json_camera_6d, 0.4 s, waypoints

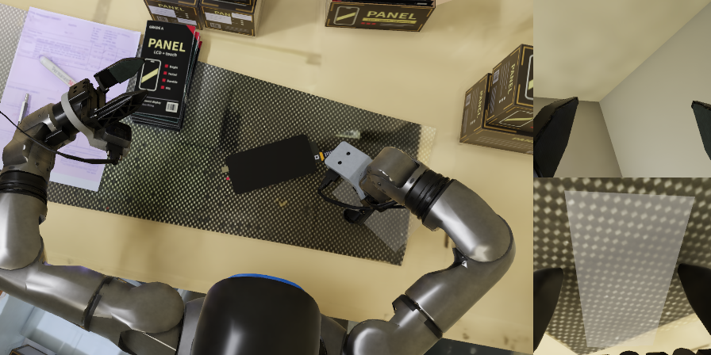R 171 35 913, -1 18 98, 68 -72 14, 81. L -174 -135 723, 88 -45 -14, -21 -65 73, 81. Camera 922, 0 -16 -99
{"right": {"position": [0.171, 0.035, 0.913], "rotation": [-0.735, -0.669, 0.112, 0.678, -0.722, 0.135], "gripper": 0.081}, "left": {"position": [-0.174, -0.135, 0.723], "rotation": [0.417, 0.611, 0.673, -0.213, -0.654, 0.726], "gripper": 0.081}}

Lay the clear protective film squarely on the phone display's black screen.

{"right": {"position": [0.172, 0.035, 0.915], "rotation": [-0.735, -0.669, 0.112, 0.678, -0.722, 0.137], "gripper": 0.067}, "left": {"position": [-0.174, -0.135, 0.724], "rotation": [0.417, 0.612, 0.672, -0.213, -0.653, 0.727], "gripper": 0.082}}
